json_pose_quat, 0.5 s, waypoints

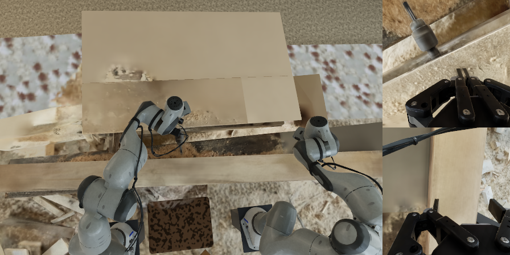R 315 -672 157, -36 -20 -91, -93 0 37, 85. L 594 41 150, 5 11 -99, 45 88 13, 5. Camera 222 -21 1489, 23 -3 -97, -11 -99 1
{"right": {"position": [0.315, -0.672, 0.157], "rotation": [0.202, 0.703, -0.679, -0.063], "gripper": 0.085}, "left": {"position": [0.594, 0.041, 0.150], "rotation": [0.012, 0.233, 0.970, 0.062], "gripper": 0.005}}

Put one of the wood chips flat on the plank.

{"left": {"position": [0.594, 0.041, 0.151], "rotation": [0.010, 0.232, 0.971, 0.063], "gripper": 0.000}}
